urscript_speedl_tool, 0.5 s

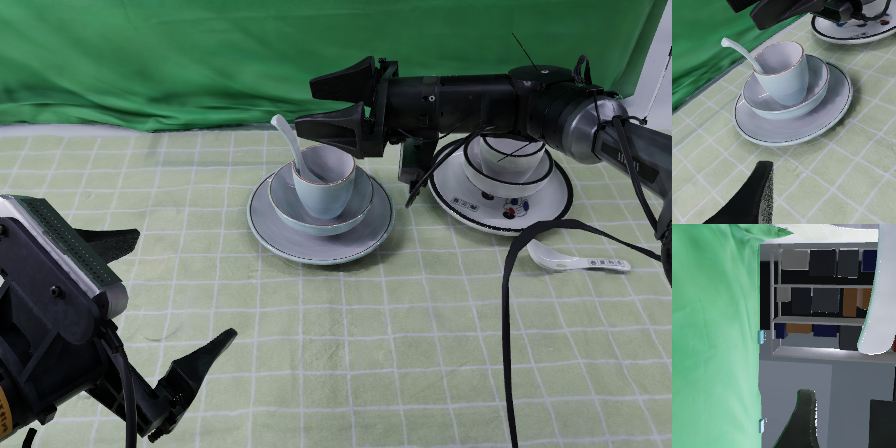R -9 345 497, -97 18 17, -18 1 -98, 64. L -109 331 244, 52 37 77, 73 29 -62, 99. Camera 508, 2 72 69, 100 -3 0

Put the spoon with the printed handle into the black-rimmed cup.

speedl(in_tool([0.070, 0.004, -0.225, 0.07, 0.73, -0.14]), a=5) # right
rq_move(108) # right
speedl(in_tool([0.000, 0.000, 0.000, 0.00, 0.00, 0.00]), a=5) # left
rq_move(0) # left
